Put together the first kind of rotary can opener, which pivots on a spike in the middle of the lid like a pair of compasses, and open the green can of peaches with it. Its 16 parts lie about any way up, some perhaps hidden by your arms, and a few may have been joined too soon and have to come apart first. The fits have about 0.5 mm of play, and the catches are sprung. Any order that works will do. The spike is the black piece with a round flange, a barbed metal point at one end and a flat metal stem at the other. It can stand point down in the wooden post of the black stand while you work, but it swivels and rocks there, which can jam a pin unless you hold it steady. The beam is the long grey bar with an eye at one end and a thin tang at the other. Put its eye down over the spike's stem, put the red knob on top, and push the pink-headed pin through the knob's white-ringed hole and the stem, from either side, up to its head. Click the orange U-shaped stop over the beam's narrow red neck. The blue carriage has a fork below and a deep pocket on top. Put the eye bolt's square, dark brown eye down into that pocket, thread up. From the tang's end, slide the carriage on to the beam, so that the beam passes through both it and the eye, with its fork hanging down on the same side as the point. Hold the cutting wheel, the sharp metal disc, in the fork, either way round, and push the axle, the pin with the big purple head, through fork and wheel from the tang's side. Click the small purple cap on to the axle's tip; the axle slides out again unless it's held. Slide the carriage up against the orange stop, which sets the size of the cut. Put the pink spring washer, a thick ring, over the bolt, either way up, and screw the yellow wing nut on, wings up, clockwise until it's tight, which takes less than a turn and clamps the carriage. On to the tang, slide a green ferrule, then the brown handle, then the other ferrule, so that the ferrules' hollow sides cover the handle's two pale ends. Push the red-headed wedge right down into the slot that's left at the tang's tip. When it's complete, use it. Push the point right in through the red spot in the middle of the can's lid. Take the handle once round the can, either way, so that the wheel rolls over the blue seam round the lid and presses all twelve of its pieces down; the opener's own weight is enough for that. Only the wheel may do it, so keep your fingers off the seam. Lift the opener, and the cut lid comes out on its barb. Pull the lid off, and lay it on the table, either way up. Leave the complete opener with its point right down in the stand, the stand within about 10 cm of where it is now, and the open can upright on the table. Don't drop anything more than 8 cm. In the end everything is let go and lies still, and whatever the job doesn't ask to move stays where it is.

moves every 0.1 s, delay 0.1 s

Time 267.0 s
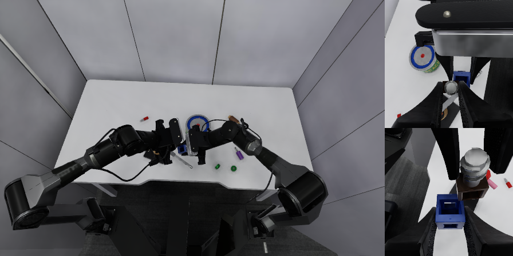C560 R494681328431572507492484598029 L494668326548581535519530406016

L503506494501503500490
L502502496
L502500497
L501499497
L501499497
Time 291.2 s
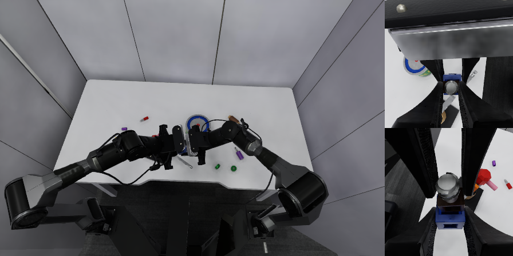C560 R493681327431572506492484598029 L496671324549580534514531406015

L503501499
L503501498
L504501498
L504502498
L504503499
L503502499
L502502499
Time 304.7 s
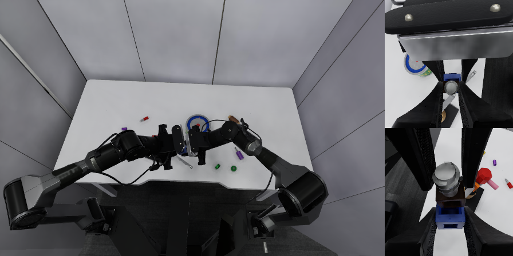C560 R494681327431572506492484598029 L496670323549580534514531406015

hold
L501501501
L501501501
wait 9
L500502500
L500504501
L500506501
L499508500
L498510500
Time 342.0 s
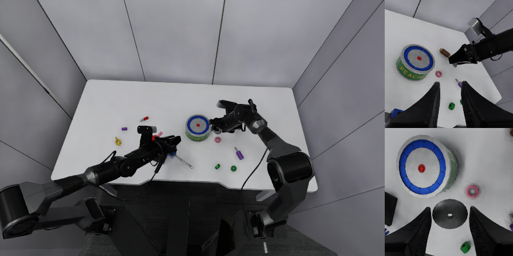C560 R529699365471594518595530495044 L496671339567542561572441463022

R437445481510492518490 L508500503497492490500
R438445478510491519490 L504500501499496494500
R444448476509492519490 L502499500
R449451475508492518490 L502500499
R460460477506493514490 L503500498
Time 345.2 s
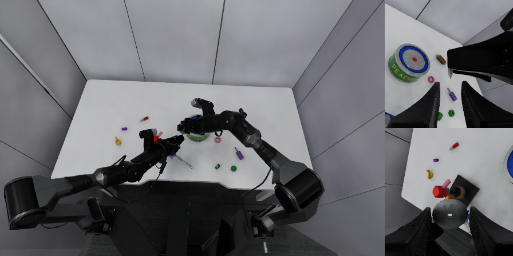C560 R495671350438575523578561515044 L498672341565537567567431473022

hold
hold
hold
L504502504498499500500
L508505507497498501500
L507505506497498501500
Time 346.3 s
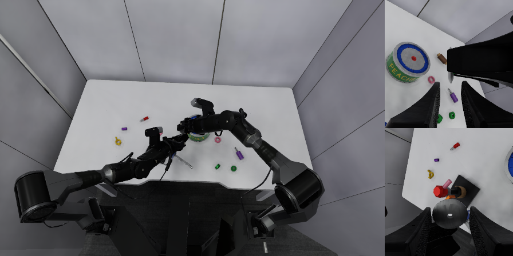C560 R494671350437575523578561515044 L503674343564539566568431475022

L503502507
L503502509
L502501509
L500501506
L499500504
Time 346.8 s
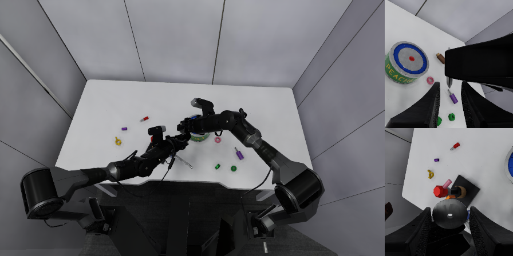C560 R494671350437575523578561515044 L505675345564539566568431475022

L498499504
L498499504
L498499503
L498500503
L497500503
L497500503
L497499503
L497499503
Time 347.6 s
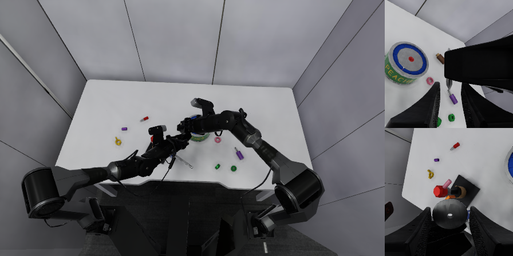C560 R494671350437575523578561515044 L505675345564539566568431475022

L497500503
L498500502
L498499502
L497500503
L497500503
L497500503
L497500503
L497500503
L497499503
L497500503
L497500503
L497500503
L497500503
L497500503
L497500503
L497500503
L496500503
L497500502
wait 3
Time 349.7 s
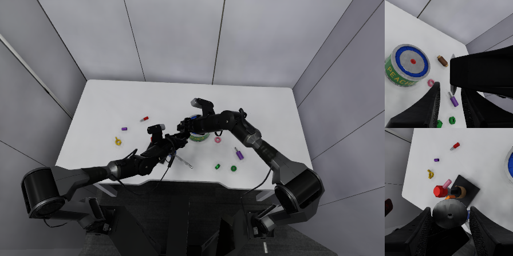C560 R494671350437575523578561515044 L504675347563539567568431476022

L500500498
L501501497
L501501498
L501500498
L501500498
L501501498
L501500498
L501500498
L501500498
L501500498
L501500498
L501500498
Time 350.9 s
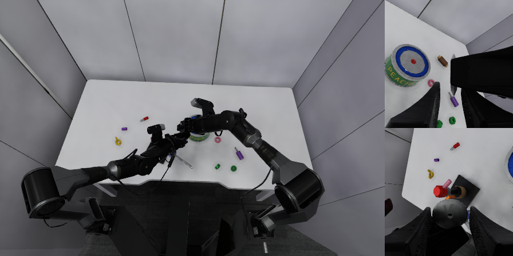C560 R494671350437575523578561515044 L504675347563539567568431476022

L501500498
hold
L500500499501501499478
L500500499501501499478
L499500500500500499491
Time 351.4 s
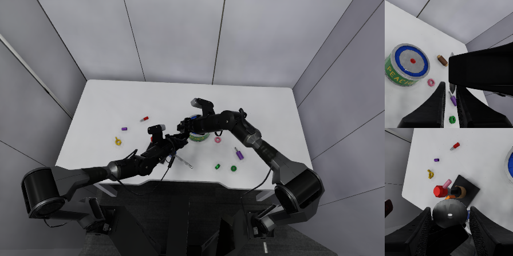C560 R494671350437575523578561515044 L504675346564539567568431475007

hold
hold
hold
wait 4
R500500501500500500516
R500500501501500500516
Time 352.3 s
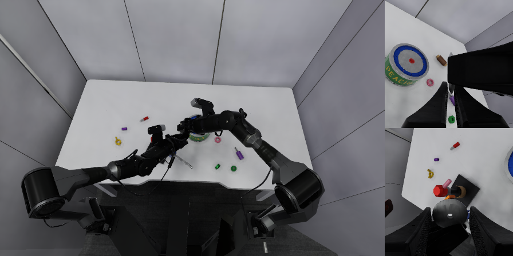C560 R494671350437575523578561515044 L504675346564538566568431475005

R500500501501500500514
hold
hold
hold
hold
hold
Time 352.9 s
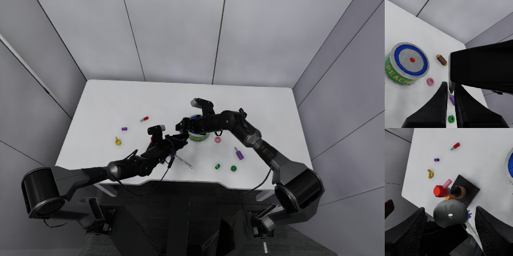C560 R494671350437575523578561516058 L504675346564539566567430476005

hold
R507494497
R514487494
R518485493499500500484
R521488493498500499484
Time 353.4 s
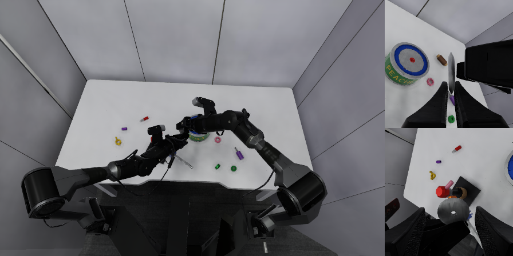C560 R495668350437573524577561517058 L504675346564539566567430476005

R526502501499500495491
R531515508501501491500
R543531514503501486500
R552543516504501482500
R559549515504501480500
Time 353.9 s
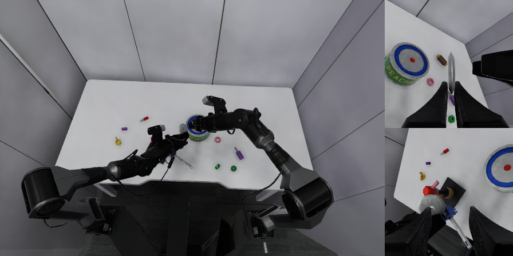C560 R508670352444578527583554518043 L504675346564539566567430476005

R561550513505500480500
R562551507504499480500
R562551503503498480500
R561551497501496481500
R560552493499495481500
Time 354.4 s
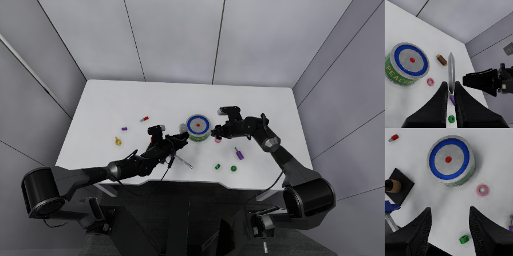C560 R532690355466589531594529521043 L504675346564539566567430476005

R558553487498494481500
R557555483496494481500
R551555480495493483500
R546552478494493485500
R536543481495494489500
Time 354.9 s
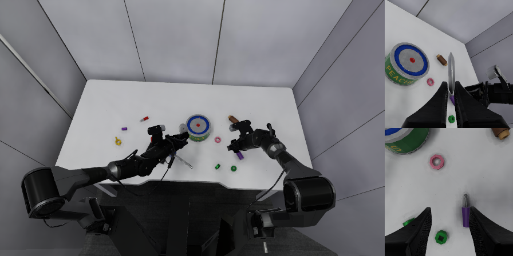C560 R553710349486595527596506529043 L504675346564539566567430476005

R528535483495495491500
R517523489496497495500
R509513493497499497500
R504508495
R503507495
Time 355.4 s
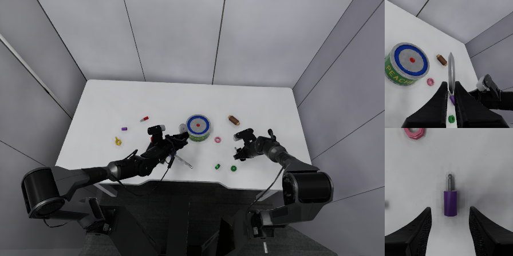C560 R561720345493597524594498535043 L504675346564539566567430476005

R502507495
R502507495497501500500
R502506495497501500500
R502506494497501500500
R502506494497501500500
R502506495497501500500
R502506495497501500500
R502506494497501500500
R502506494497501500500
R502506494497501500500
R502506495497501500500
R502506495497501500500
R502506495
R502505495
R501505496
R501505496
R501505496
R501504496
R501504496
R501504496
R501504496
R502512494499501501500
R503518493501500501500
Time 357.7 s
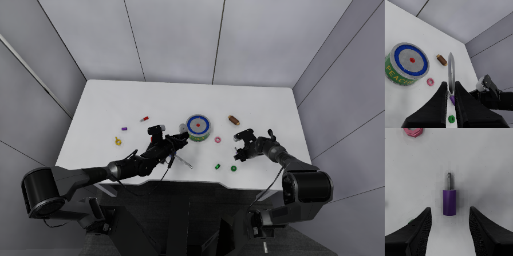C560 R562721344494597523594498535043 L504675346564539566567430476005

R502516495
R501513500
R500511503
R499511504
R499508502
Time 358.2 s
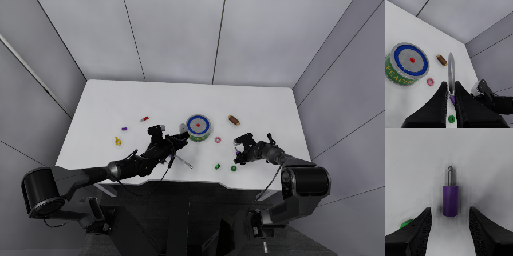C560 R562726343493597524593498536043 L504675346564539566567430476005

R499508502
R499508502
R498509502
R498510502
R498508501
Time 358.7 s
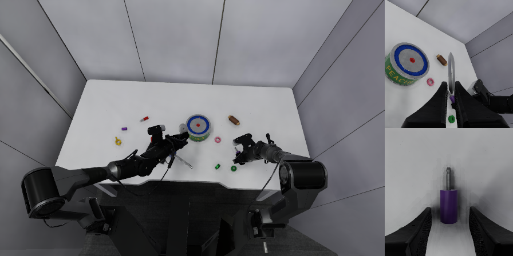C560 R562730344493597524594498535043 L504675346564539566567430476005

R499504500
R499502499
R499502499
R499501499
R499501499
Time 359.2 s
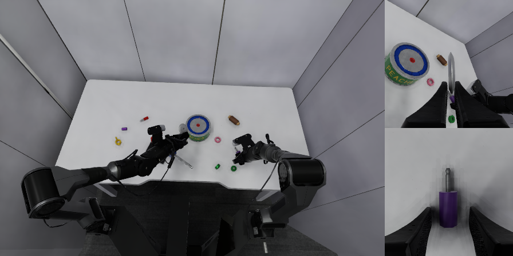C560 R562731344493597525594498535043 L504675346564539566567430476005

R499501499
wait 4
R499500501
R498499502
R498499502
R499499502
R500499502
R500499502
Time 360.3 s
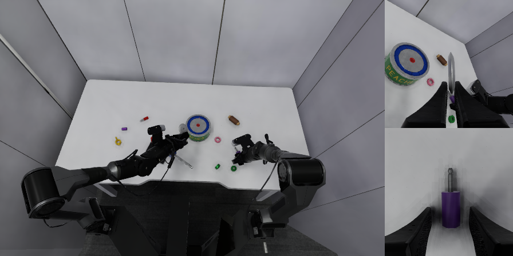C560 R561731344493597524594498534043 L504675346564539566567430476005

R500499502
R500499502
R500499502
R500498502
R500499502
R500499502
R500498502
R500499502
R500499502
R500499502
R500498502
R500499502
R500499502
R500498502
R500498502
R500499502
R500499502
R500498502
R500498502
R500499502
R500499502
R500497504
R500496505
R500497504
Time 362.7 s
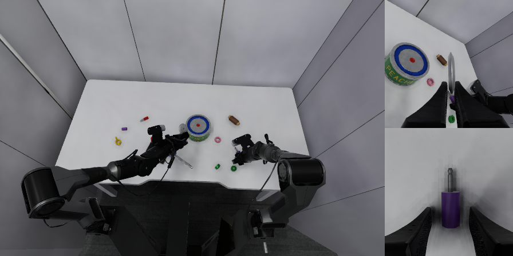C560 R561731344493597524594498535043 L504675346564539566567430476005

R500498502
hold
hold
R499499500500500501460
R499499500500500501460
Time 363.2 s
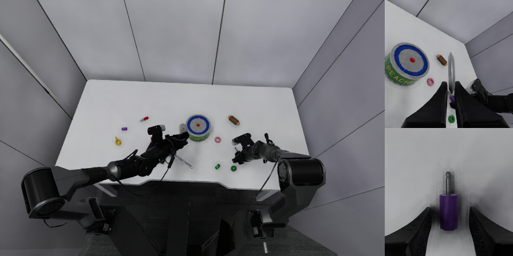C560 R562731345493597525594497534043 L504675346564539566567430476005

R499499500500500501472
R499499500499500501480
R500499500499500501480
R500499500499500501480
hold
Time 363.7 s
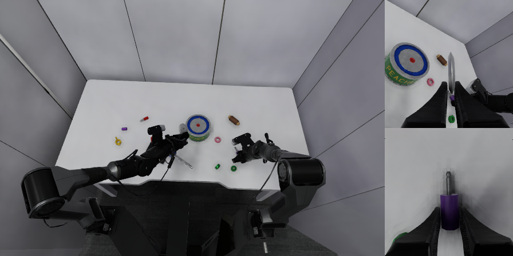C560 R561730345493597525594498535021 L504675346564539566567430476005

hold
hold
hold
hold
hold
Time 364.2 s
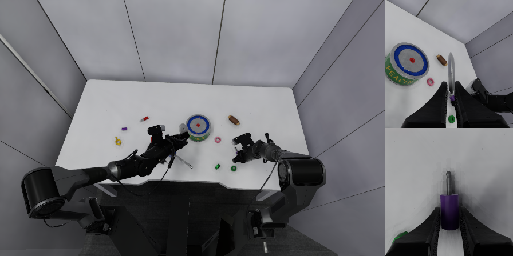C560 R561730345493597525594498535021 L504675346564539566567430475005

hold
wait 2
R500491500 L493498496502502504495
R500481500 L486496493504504507495
R492475498498498502490 L484513477504508513495
R484473496495496505490 L485532461502511517495
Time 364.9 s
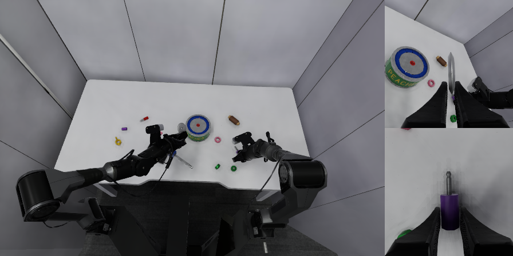C560 R561727345491597524594500535021 L502673345565538566569434470005

R465480490489491511490 L487550451501512520495
R449487484484487515490 L488558448500513521495
R434492479481483520490 L483561454503512523495
R427497475479482522490 L477562461505511525495
R424497473480482523490 L471563473508510528495
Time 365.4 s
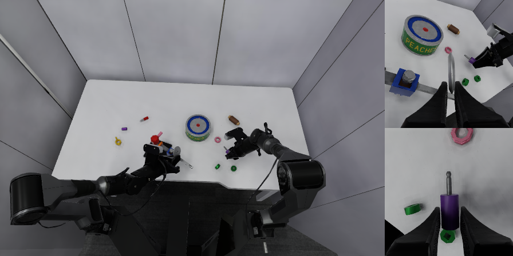C560 R547721342475597508588519544021 L497691327563552557577453457005

R424496473481482524490 L467564482509509531495
R424495473482483524490 L467558497509507530495
R425494473483484525490 L470552508509505529495
R431494475485486523490 L475542516506503523495
R437493476487488521490 L479535519504502519495
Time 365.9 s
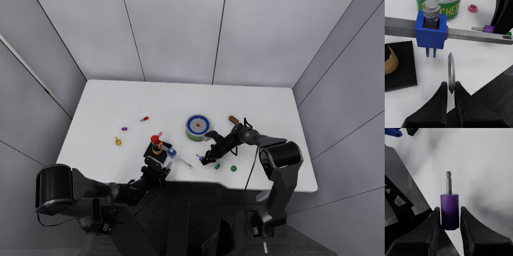C560 R514720332445579472560560552021 L484718321545568558582494443005

R449494481491491517490 L488523517502501512495
R458495484493493514490 L497514514501501507495
R470496492496495509490 L501506509501500503495
R478496497497497505490 L501504504
R488496498498498502490 L499505501
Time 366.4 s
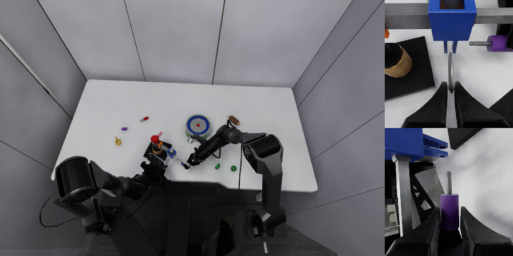C560 R496719328435563459542576550021 L480725327537571559581506442005

R494497497 L498505500
R497498496 L498504500
R498498495 L498504500
R498498495 L498504500
R498498495 L498504500
R498498495 L498504500
R498498495 L498504501
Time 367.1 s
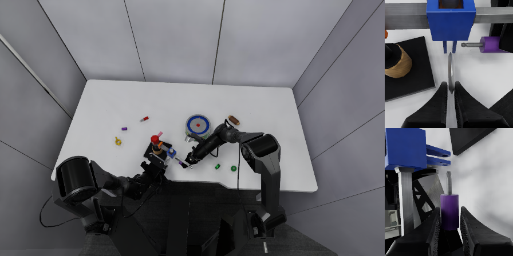C560 R494719329434563459541576551021 L480725327537571559581507441006

R498498495 L498503501
R499498496 L499502500
R499498497 L499502500
L499502500
L499502500
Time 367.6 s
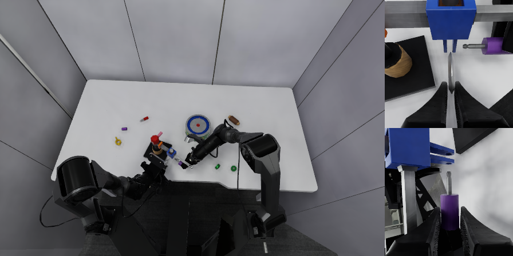C560 R494718327434562457540577550021 L480725327537572559581507441006

L499502501
L499502500
L499502500
L499502500
L499502500
L499502500
L499502500
L499503500
L499503500
L499502500
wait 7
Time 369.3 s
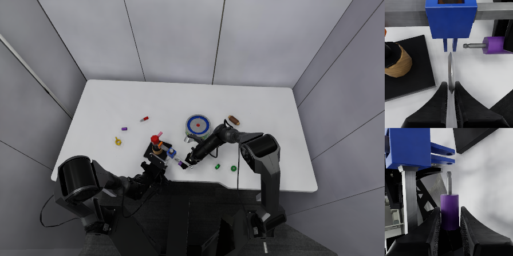C560 R493718327434562457540577550021 L480726327536572559581508441005

hold
L502500503
L503500505
L505500507
L505501508
L505501507
L505502506499502500495
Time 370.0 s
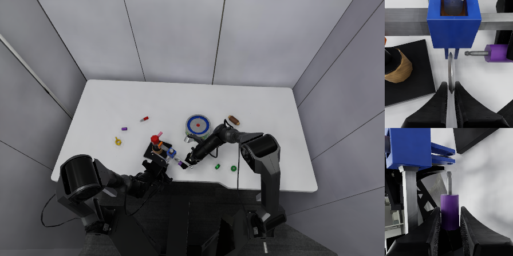C560 R493718327434562457540577550020 L482726330536571560582507443005

L505502506
L505501507
L504501504
L504502503
L504502504
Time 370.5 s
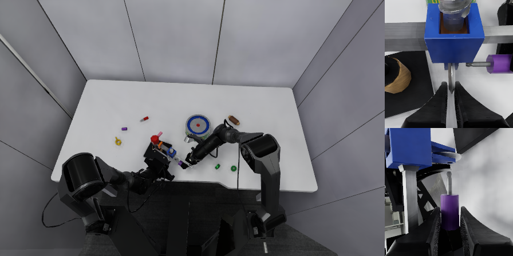C560 R493718327434562457540577550020 L483726333537571560581507442005

L503502503
L503502504
L504502504498501500495
L503502503
L502502501
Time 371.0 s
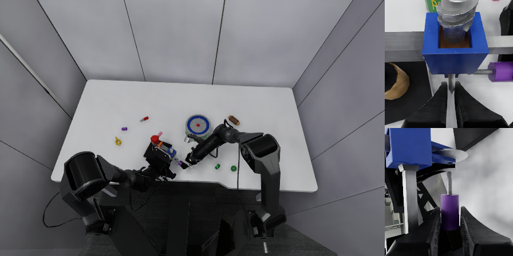C560 R493718327434562457540577550020 L485726335537571560581507442005

L501502499
hold
hold
hold
hold
hold
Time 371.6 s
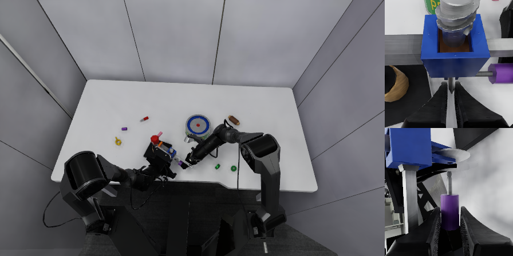C560 R493718327434562457540577550020 L485726335537571559581506442005

hold
hold
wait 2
R499500501 L500498500
R498500502 L499496500
R497500503 L500496500
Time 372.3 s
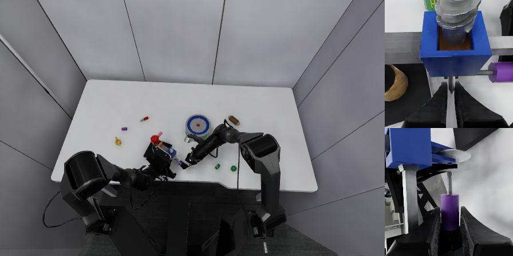C560 R493718327434562457540577550020 L485726335537572558581506441005

R496500504 L500496501
R496500505 L500496501
R497500505 L500495502
R498501504 L500495502
R499501503 L500495501
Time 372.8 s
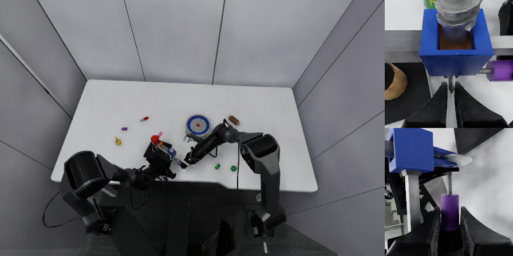C560 R493717328434562457540577550021 L485727334537573558581506441005

R499502503 L500495501
R499502503 L500495501
R499502503 L500495501
R499502503 L500495501
R499502503 L500495501
R499502502 L500497501
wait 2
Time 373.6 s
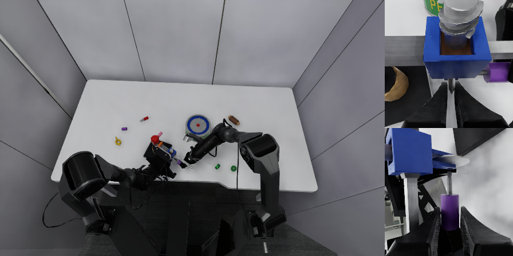C560 R492718328434562457540577550021 L485726335537572558581506441005

hold
hold
hold
hold
hold
hold
R499501500
R500501500
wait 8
R499500501
R497500502
R496500503
R496499503
R495499503
R495499503
R497499501
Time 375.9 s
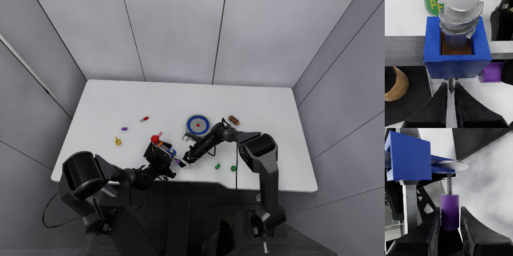C560 R491718329434562457540577550021 L485726335537572558581506441005

hold
hold
hold
R496499502
R494499503
R495499503
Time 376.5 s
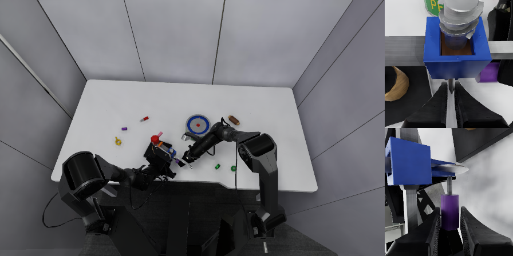C560 R490718330434562457540577550021 L485726335537572558581506441005

R495500502
R494500503
R495500502
R494499503
R494499503
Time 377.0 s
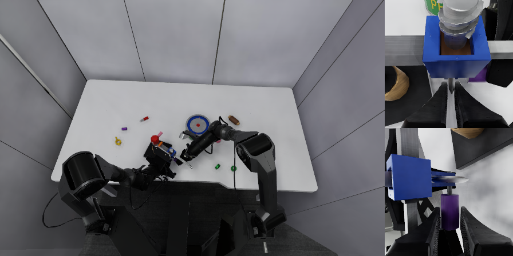C560 R488718332434562458540577550021 L485726335537572559581506442005

R495500502
R495500502
R494499503
R496500502
R497500501
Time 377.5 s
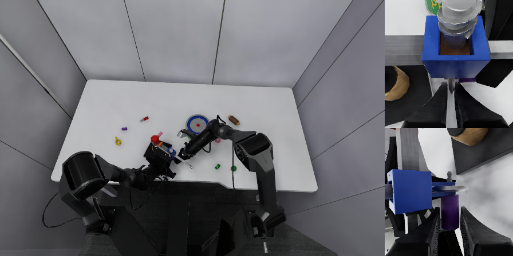C560 R486718333434562457540577550021 L485726335537572559581506442005

R498500501
R498500501
R498500501
R498500501
R498500501
R498500501
R498500501
R498500501
R500500500
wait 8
R501500500 L501500500500500500523
R502499500 L501500500500500500523
L500500500500500500517
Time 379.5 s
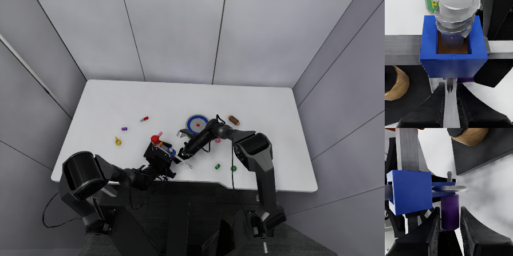C560 R485718333434562457540577550021 L485726335537572558581506441018

R502499499 L498500501
R502499500 L493494496
R503499500 L489487490
R503499500 L485484487499499501508
R503499499 L482485487498498501508
